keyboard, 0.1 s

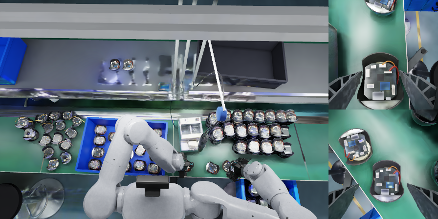R 380 1188 70, -22 96 17, 63 0 78, 79. L 115 1216 81, 36 93 -1, -2 -1 -100, 64. Camera 1254, -1 94 35, 100 1 0

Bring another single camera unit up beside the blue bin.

L> a6 r12 w4 x14
